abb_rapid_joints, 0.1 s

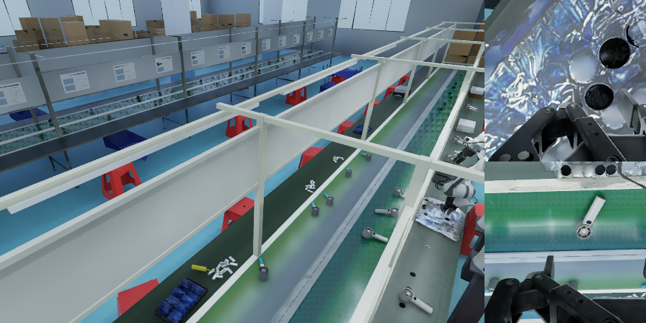R joints -4 -62 -7 -161 -2 125 -8, 345 -273 393, 45 1 -89, 2 100 2, 88. L joints -42 18 -12 -142 15 160 -23, 268 -175 27, 3 1 -100, 72 69 3, 42. Camera 415 2119 1449, 54 -68 -49, -78 -62 0
T_ROB_R: MoveAbsJ [-4.4,-62.2,-6.6,-160.7,-2.1,125.5,-7.7], vmax, fine, tool0;
T_ROB_R: g_MoveTo 87.6;
T_ROB_L: MoveAbsJ [-42.2,18.3,-12.4,-141.6,14.5,160.0,-22.8], vmax, fine, tool0;
T_ROB_L: g_MoveTo 42.5;

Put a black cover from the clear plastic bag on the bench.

T_ROB_L: MoveAbsJ [-42.7,21.0,-11.3,-139.9,15.5,161.5,-23.5], vmax, fine, tool0;
T_ROB_L: g_MoveTo 42.0;
